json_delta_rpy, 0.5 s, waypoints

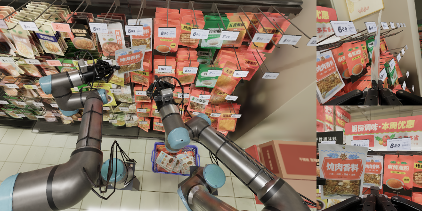R 343 63 1414, 95 31 -5, 31 -95 0, 0. L 424 261 1390, 55 -82 -15, -83 -51 -23, 4. Camera -129 43 1941, 53 1 -85, 5 -100 2

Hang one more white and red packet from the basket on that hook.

{"right": {"position": {"x": -0.1, "y": -0.3, "z": 0.0}}, "left": {"position": {"x": 97.6, "y": -0.4, "z": -10.5}, "rotation": {"roll": 4.0, "pitch": -8.9, "yaw": -8.1}, "grip": 0.00}}
